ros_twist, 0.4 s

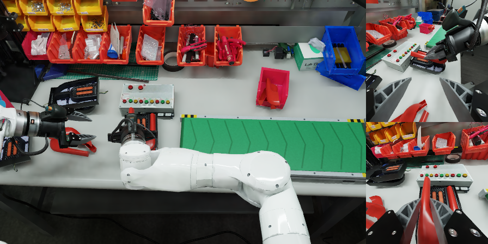R 569 180 91, 81 20 -55, 14 -98 -16, 19. L 535 301 136, 24 -77 -59, -95 -30 0, 59. Camera -9 -12 965, 56 2 -83, -2 -100 -4

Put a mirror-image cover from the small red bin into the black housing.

right_twist: {linear: {x: -0.007, y: 0.020, z: -0.027}, angular: {x: 0.01, y: -0.03, z: 0.00}}
right_gripper: {position: 0.005}
left_twist: {linear: {x: 0.000, y: 0.000, z: 0.001}, angular: {x: 0.00, y: 0.00, z: 0.00}}
left_gripper: {position: 0.060}
